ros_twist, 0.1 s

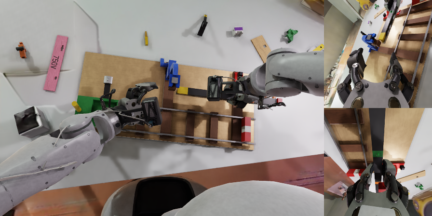R 379 -139 88, 4 14 -99, 99 -11 2, 24. L 364 107 126, 52 -78 -35, -79 -29 -54, 71. Camera 155 195 868, 23 -14 -96, -3 -99 14

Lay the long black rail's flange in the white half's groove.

right_twist: {linear: {x: 0.027, y: 0.007, z: 0.008}, angular: {x: 0.00, y: 0.00, z: 0.00}}
right_gripper: {position: 0.000}
left_twist: {linear: {x: 0.000, y: 0.000, z: 0.000}, angular: {x: 0.00, y: 0.00, z: 0.00}}
left_gripper: {position: 0.071}
